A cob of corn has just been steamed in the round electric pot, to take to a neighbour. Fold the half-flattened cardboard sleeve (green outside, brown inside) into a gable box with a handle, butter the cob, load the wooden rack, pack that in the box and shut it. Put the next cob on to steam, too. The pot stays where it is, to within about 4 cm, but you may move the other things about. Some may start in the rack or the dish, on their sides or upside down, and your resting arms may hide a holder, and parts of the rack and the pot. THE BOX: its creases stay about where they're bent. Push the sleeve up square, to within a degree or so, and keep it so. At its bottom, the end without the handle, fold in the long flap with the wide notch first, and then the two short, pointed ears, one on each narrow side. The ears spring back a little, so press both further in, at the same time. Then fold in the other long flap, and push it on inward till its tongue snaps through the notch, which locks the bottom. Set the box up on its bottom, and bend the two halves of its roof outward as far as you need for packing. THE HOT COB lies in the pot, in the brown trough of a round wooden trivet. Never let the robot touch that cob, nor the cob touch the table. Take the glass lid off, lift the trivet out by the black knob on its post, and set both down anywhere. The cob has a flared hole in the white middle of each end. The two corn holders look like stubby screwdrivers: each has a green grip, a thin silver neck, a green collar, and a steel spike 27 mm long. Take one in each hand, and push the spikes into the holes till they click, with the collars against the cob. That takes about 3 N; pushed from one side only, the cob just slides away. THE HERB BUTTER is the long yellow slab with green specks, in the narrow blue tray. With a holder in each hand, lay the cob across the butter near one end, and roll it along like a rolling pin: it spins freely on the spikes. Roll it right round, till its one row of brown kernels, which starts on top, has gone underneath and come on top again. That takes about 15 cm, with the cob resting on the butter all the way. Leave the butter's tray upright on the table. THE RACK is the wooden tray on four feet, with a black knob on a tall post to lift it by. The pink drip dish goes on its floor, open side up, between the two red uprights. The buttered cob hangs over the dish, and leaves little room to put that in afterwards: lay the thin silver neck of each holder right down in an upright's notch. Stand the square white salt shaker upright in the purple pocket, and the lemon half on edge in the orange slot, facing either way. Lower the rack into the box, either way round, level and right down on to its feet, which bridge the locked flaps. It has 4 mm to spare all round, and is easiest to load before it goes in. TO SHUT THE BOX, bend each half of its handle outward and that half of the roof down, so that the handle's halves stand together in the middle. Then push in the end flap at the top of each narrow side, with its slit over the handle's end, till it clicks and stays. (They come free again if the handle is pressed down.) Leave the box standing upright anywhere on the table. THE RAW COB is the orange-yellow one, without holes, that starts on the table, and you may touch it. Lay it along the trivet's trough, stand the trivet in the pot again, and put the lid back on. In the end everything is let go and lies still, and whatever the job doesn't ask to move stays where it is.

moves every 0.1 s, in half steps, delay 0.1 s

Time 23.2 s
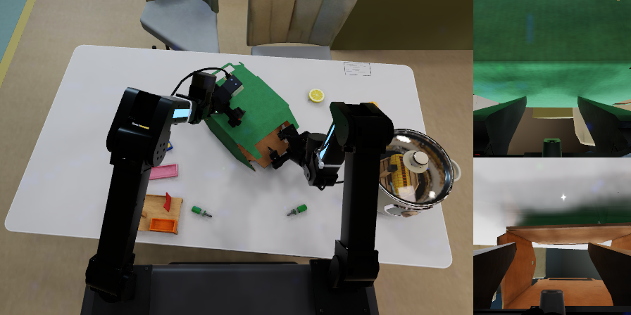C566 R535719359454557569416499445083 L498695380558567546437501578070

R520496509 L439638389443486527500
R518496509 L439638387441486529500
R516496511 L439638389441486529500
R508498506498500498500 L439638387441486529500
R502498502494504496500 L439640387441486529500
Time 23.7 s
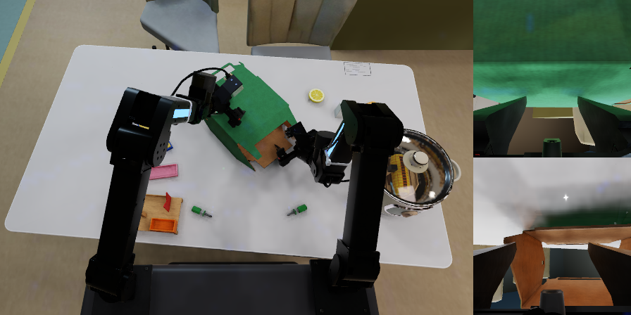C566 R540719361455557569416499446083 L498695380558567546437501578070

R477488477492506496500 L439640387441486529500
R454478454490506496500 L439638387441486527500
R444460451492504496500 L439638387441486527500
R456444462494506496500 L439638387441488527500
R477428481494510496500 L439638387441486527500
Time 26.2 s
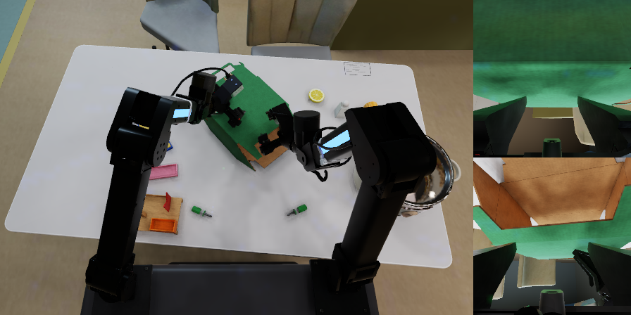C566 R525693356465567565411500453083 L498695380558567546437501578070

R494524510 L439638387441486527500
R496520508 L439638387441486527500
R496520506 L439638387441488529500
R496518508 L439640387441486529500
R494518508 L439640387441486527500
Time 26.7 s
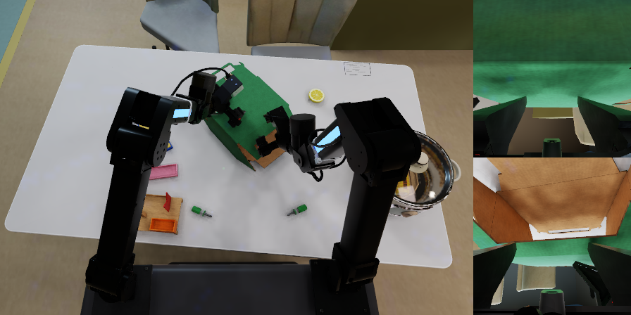C566 R524698358465567565411499453083 L498695380558567546437501578070

R494518510 L439638387443486527500
R491516512 L439638387443488527500
R489514514 L439638389441486529500
R489514514 L439638387441486529500
R489512514 L437640387441486529500
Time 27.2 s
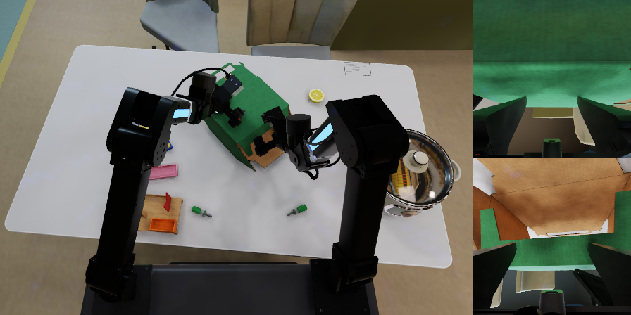C566 R522702360465567565412499453083 L498695380558567546437501578070

R489508516 L437640387441486527500
R491502512 L439638387441486527500
R494500506 L439638387441486527500
R519498479 L439638387441486529500
R542498454 L439638387441486529500
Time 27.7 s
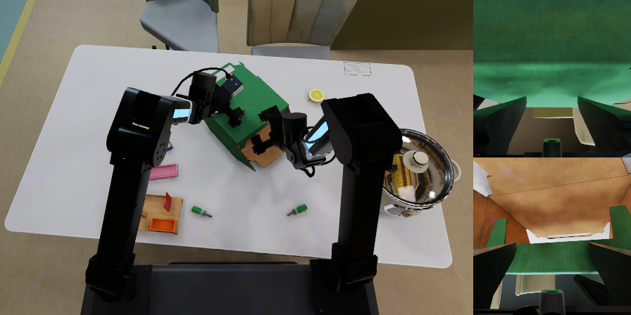C566 R522703360466568565411500454083 L498695380558567546437501578070

R566508465506500502500 L437640387441486529500
R575514490512502505500 L437640387441486527500
R575520516516504507500 L439638387441486527500
R571524527518504507500 L439638387441486527500
R554528537518504507500 L439638387441486529500
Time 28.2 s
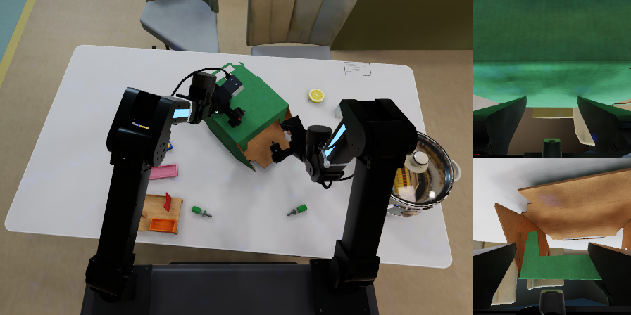C566 R539708358467562571409499459083 L498695380558567546437501578070

R542532538516502507500 L439638387441486527500
R515532529510500504500 L439640387441486527500
R497532522 L439638387441486527500
R483534519 L439638387441486529500
R481536517 L439638387441486529500
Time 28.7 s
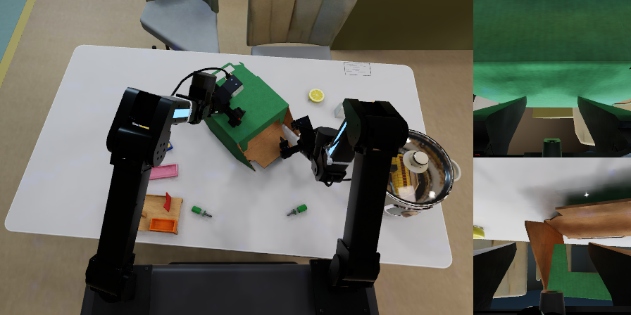C566 R543716366466556576408500460083 L498695380558567546437501578070

R490524508 L437638387441486527500
R496510500 L437640387441486527500
L439638387441486527500
L439638387441486527500
L439638387441486527500
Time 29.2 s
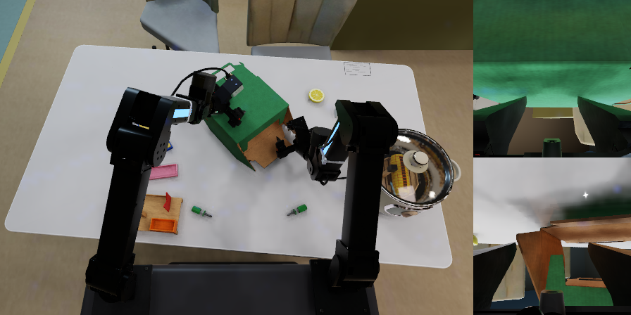C566 R542718367466556576409500460083 L498695380558567546437501578070

L439638387441486527500
L439638387441486529500
L439638387441486527500
L437640387441486527500
L439638387441488527500
R484500489 L439638387441486527500
R471500481 L439638387441486529500
R457500480 L439638387441486527500
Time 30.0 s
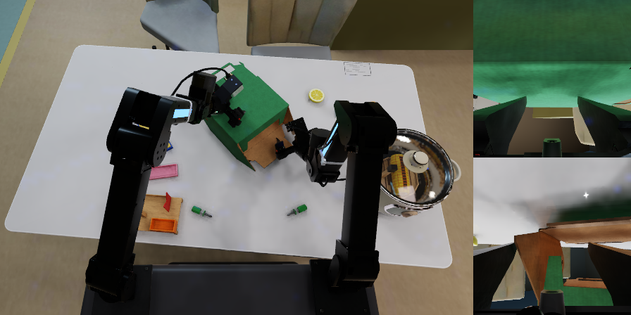C566 R539719365467557575408500460083 L498695380558567546437501578070

R457498484 L437640387441486529500
R454498490 L439638387441486527500
R452498494 L439638387441486527500
R452498500 L439638387441486529500
R452498506 L439638387441486527500
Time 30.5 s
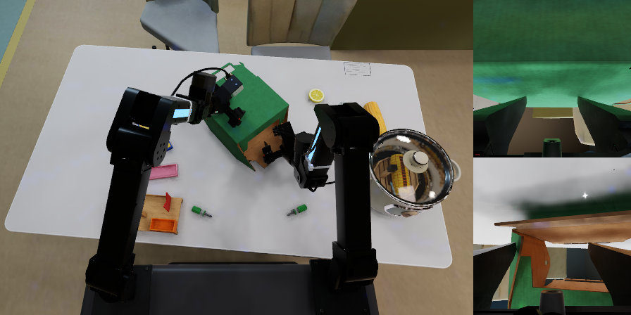C566 R529719362467556576408500460083 L498695380558567546437501578070

R453498514 L437640387441486527500
R453500518 L439640387441486529500
R469500513500492502500 L439638387441486527500
R484500503500484502500 L437638387441486527500
R506492466500480502500 L439638387441486529500
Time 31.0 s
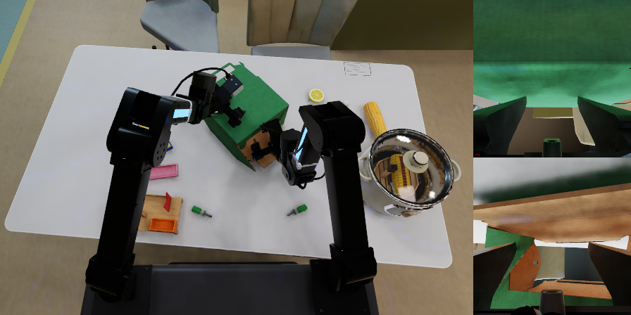C566 R522719365465556575409500458083 L498695380558567546437501578070

R521486435500480500500 L439638387441486527500
R524478423502484500500 L437640387441486527500
R518470425504486500500 L439640387441488529500
R495470428504488500500 L439638387441486529500
R479472431504494500500 L439638387441486527500
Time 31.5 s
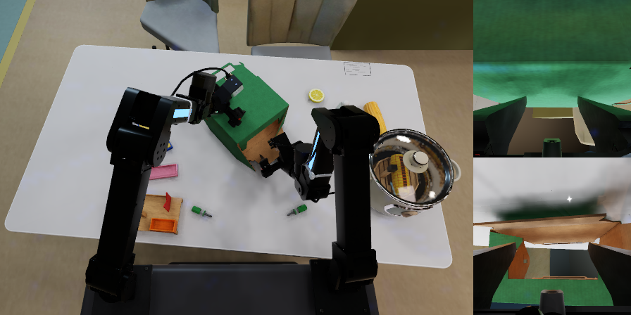C566 R526716347457558569414498449083 L498695380558567546437501578070

R463476436504496500500 L437638387443486527500
R461476438 L439638387441486527500
R469496473 L439638387441486529500
R476518503 L437640387441486529500
R483530521 L437640387441486529500
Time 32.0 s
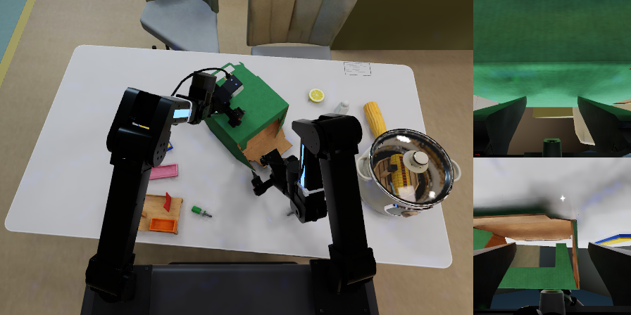C566 R518714336455557569416499446083 L498695380558567546437501578070

R483532521 L437638387441486529500
R501520526 L437638387441486529500
R519510529 L437638387441486529500
R528502533 L437638387441486529500
R522500535 L437640387441486529500
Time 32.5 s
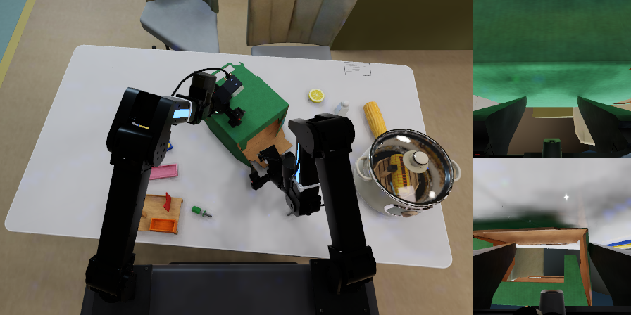C566 R519719343456556570415499448083 L498695380558567546437501578070

R518498539 L437640387441486529500
R514500541 L437638387441486529500
R508500544 L437638387441486529500
R504500544 L437638387441486529500
R504500540508498502500 L437640387441486529500
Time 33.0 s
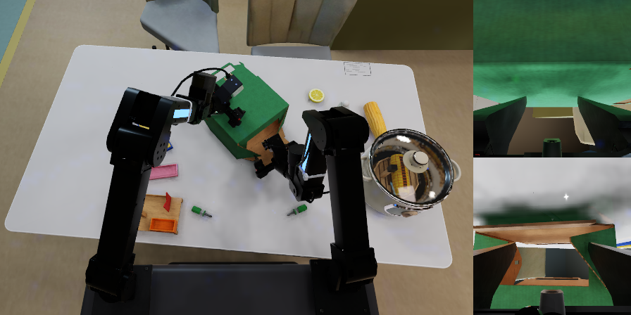C566 R521719353456556570415499447083 L498695380558567546437501578070

R506500536514494507500 L437640387441486529500
R505500530521488513500 L437638387441486529500
R503496530525482517500 L437638387441486529500
R493492530523482513500 L437640387441486529500
R490492536518486507500 L437640387441486529500
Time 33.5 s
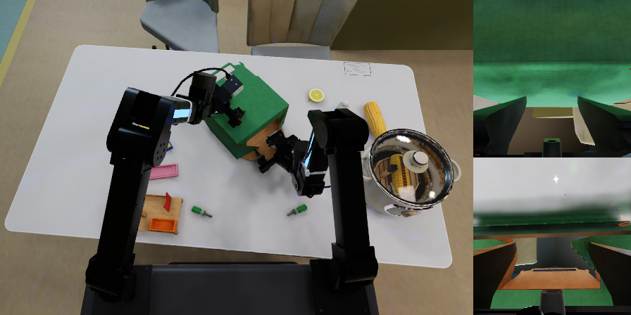C566 R520720358441542570423497437083 L498695380558567546437501578070

R490492542512496501500 L437638387441486529500
R494492542508504498500 L439638387441486529500
R498494542506508496500 L439638387441486529500
R498494544506510496500 L437640387441486529500
R506494534504510496500 L437640387441486529500
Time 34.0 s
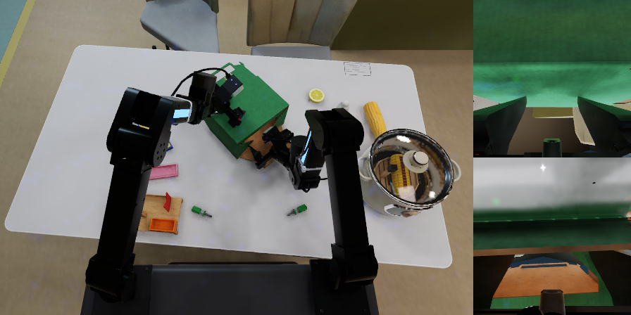C566 R515720363436538567427497432083 L498695380558567546437501578070

R513494525504510496500 L437638387441486527500
R517494519504510496500 L437638387441486529500
R517496519504510496500 L439638387441488529500
R517496519504510496500 L437638387441486529500
R517494519504510496500 L437638387441486529500
R517494519504510496500 L437638387441486527500
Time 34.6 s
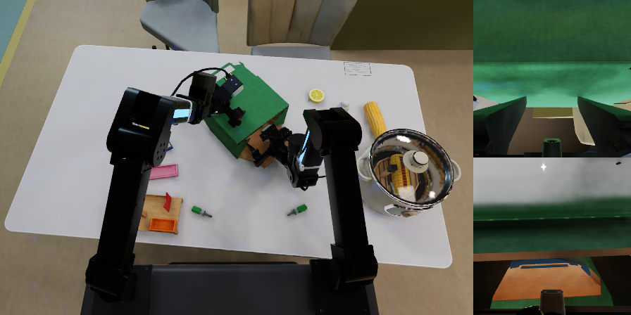C566 R514720364437538568426497432083 L498695380558567546437501578070

R517494519504510496500 L439638387441488527500
R517496519504510496500 L439638387441488527500
R517494519504510496500 L439638387441486527500
R515494519504510496500 L439638387441488527500
R515496519504510496500 L437638387441486527500
R515496519504510496500 L439638387441486527500
R517494519504508496500 L437638387441488527500
R517496519502508496500 L437638387441486527500
R515496519502508496500 L439638387441486527500
R515496517502508496500 L439638387441488527500
R517496517504510496500 L439638387441488527500
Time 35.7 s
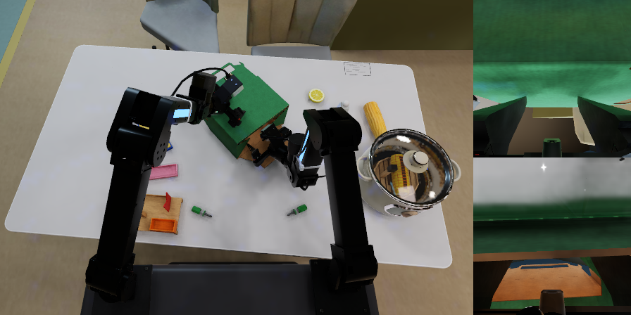C566 R514720364437538567426497432083 L498695380558567546437501578070

R517496517504510496500 L439638387441486527500
R517494517504510496500 L439638387441486527500
R517494517504510496500 L439638387441488527500
R517494517504510496500 L439638387441488527500
R517496517504508496500 L437638387441486527500
R517496517504508496500 L437638387441486527500
R515496517504508496500 L439638387441488527500
R522496505502508496500 L439638387441488527500
R530496495502508496500 L439638387441486527500
R543496476500506494500 L439638387441486527500
R540498452 L439638387441488529500
R533496434498488494500 L437638387441486529500
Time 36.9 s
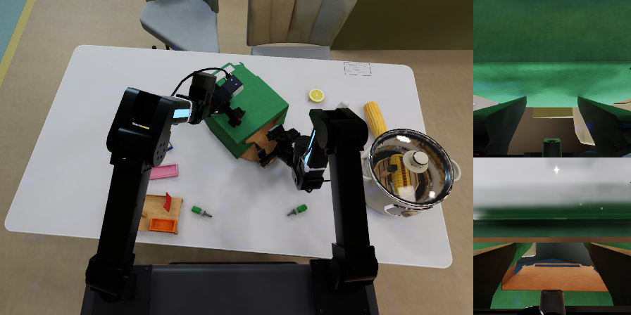C566 R523719362445540573420500440083 L498695380558567546437501578070

R535494428498482490500 L437638387441486527500
R523484441501470472500 L437638387441486527500
R512480453502460458500 L439638387441488527500
R500482460504454450487 L439638387441488527500
R500494458504452448487 L439638387441488527500
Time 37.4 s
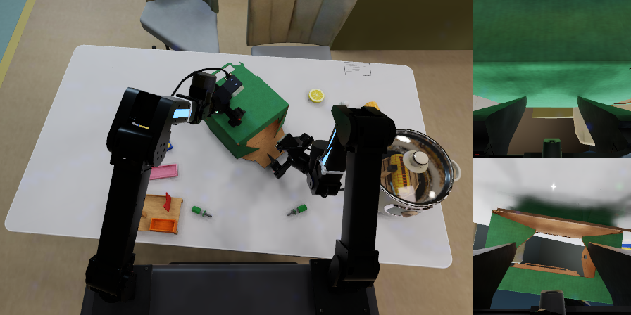C566 R532714353446553565434522428079 L498695380558567546437501578070

R500502458507452446470 L439638387441486527500
R500504460510452448476 L437638387441486527500
R500508462512452449462 L439638387441488527500
R500508464512452451473 L439638387441488527500
R500508466512452451470 L439638387441486527500
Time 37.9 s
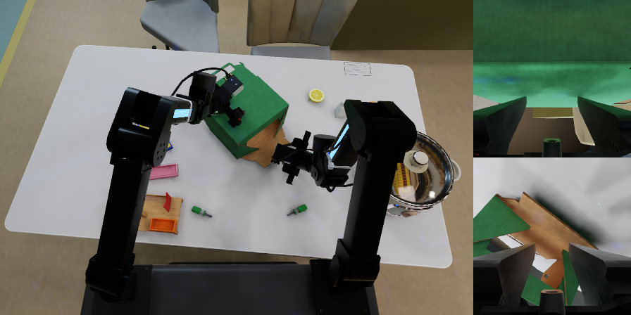C566 R536714347455570556475551418026 L498695380558567546437501578070

R500508468512452453482 L437638387441486527500
R500508468514450453489 L437638387441486527500
R500510468514450453500 L439638387441488527500
R493518474512456461496 L439638387441488527500
R491524482510462468500 L437638387441486527500
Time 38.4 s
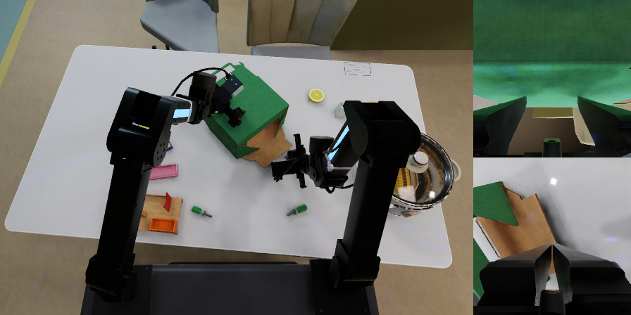C566 R539716343469578554524561425000 L498695380558567546437501578070

R484534489505472480500 L437638387441486527500
R480540495500480490500 L439638387441486527500
R476534497498486498500 L439638387441486527500
R478524495498490504500 L437638387441486527500
R480512491498492506500 L439638387441488527500
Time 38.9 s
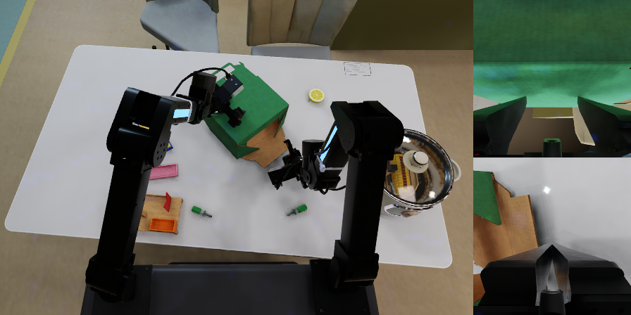C566 R539723344473580554540560431000 L498695380558567546437501578070

R483506487496492506500 L439638387441488527500
R483504487496492506500 L437638387441486527500
R483504487494494506500 L439638387441486527500
R483504487494494508500 L439638387441488527500
R481506485494494508500 L437638387441486527500
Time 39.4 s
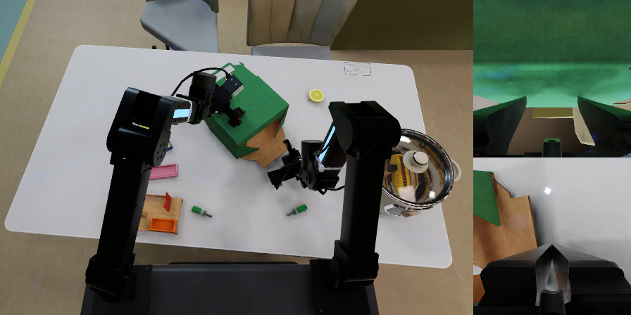C566 R539723345474580554540560431000 L498695380558567546437501578070

R481506483494494508500 L439638387441486527500
R483504485494494508500 L439640387441488527500
R483504485494494508500 L439638387441488527500
R483504483494494508500 L439638387441486527500
R483504483494494508500 L437638387441486527500
R483504485494494508500 L437638387441486527500
R483504485496494508500 L439638387441488527500
R483504485496494508500 L439638387441486527500
R483504485494494508500 L437638387441486527500
R483506485494494508500 L437638387441486529500
R483506483494494508500 L439638387441488527500
R483504485494494508500 L437640387441486527500
R483504485494494508500 L437638387441486527500
R483504485494494508500 L439638387441486527500
R483504485494494508500 L439638387441486527500
R483506485494494508500 L439638387441488527500
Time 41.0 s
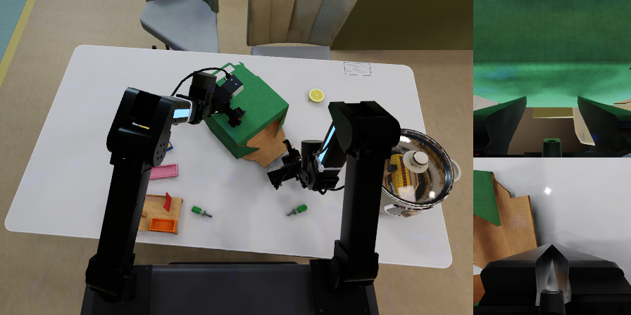C566 R538724344473580554540560431000 L498695380558567546437501578070

R485504487496494506500 L439638387441488527500
R488502491498496504500 L439638387441486529500
R490502492 L439638387441486527500
R492502494 L437640387441486527500
R492502494 L437638387441486529500
R492502494 L439638387441488527500
R488506501 L437638387441486527500
R484512507 L437638387441486527500
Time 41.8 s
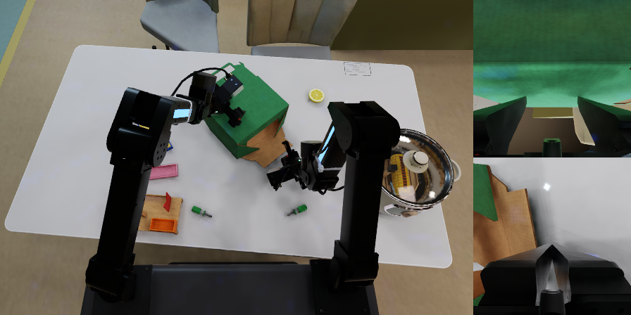C566 R537724344471580553540560431000 L498695380558567546437501578070

R486510503 L439638387441486527500
R490508496 L439638387441486527500
R490504500 L437638387441486529500
R484504505 L437638387441486529500
R482504507 L437640387441486527500
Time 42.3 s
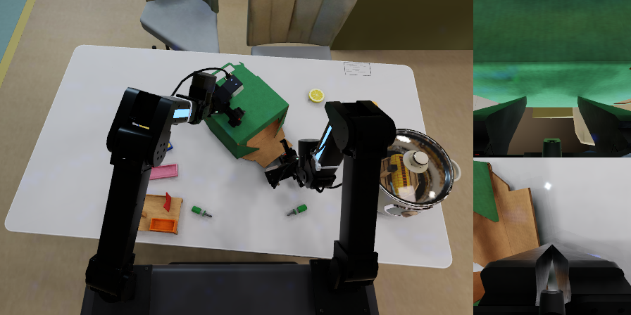C566 R535725347470579553540561432000 L498695380558567546437501578070

R482504507 L437638387441486527500
R488504501 L439638387441488527500
R490502500 L439638387441486529500
R488490503502496504500 L437638387441486529500
R486480505504496506500 L437638387441486527500
